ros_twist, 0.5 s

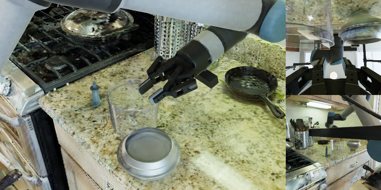R 456 -22 149, -93 9 -36, -10 -99 1, 36. Camera 86 -433 552, 52 61 -60, 76 -64 0

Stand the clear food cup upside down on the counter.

twist: {linear: {x: 0.000, y: -0.003, z: -0.040}, angular: {x: 0.00, y: 0.00, z: 0.00}}
gripper: {position: 0.031}
